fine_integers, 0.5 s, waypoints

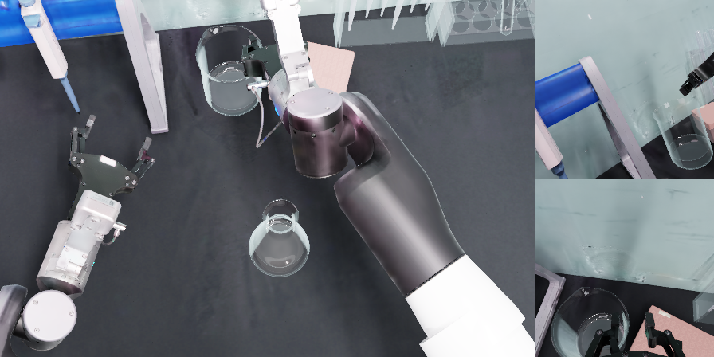R 705 39 146, 81 17 -56, 20 -98 -1, 28. L 583 243 127, 95 -30 -9, -31 -88 -36, 69. Camera 176 67 1005, 36 -2 -93, -6 -100 0
70472,3850,14629,-26709,-2704,-14224,2809,58297,24319,12674,-21544,7540,-20888,6940

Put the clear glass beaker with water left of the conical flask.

71325,4745,14726,-26968,-2695,-14049,2815,58297,24319,12674,-21544,7540,-20888,6940
